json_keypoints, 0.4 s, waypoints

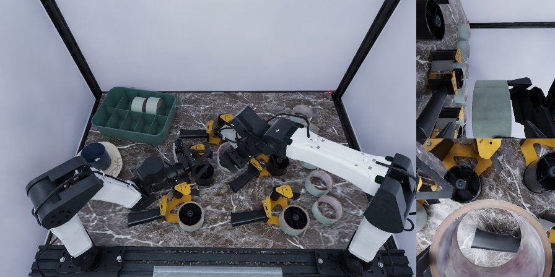R 287 -41 177, 30 40 -87, 76 -65 -3, 87. L 282 39 162, 51 -86 -5, 4 -3 100, 67. Camera -121 12 860, 57 3 -82, 2 -100 -2
{"right": {"points": [251.0, -88.3, 281.4, 246.4, -6.4, 178.8, 327.9, -75.3, 175.8]}, "left": {"points": [220.6, 142.4, 167.9, 283.4, 37.9, 205.7, 279.9, 40.6, 118.8]}}

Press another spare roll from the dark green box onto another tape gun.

{"right": {"points": [250.4, -87.4, 284.6, 251.2, -9.3, 183.4, 320.0, -64.1, 179.9]}, "left": {"points": [267.1, 185.7, 203.4, 326.9, 73.7, 218.1, 329.8, 98.7, 133.8]}}
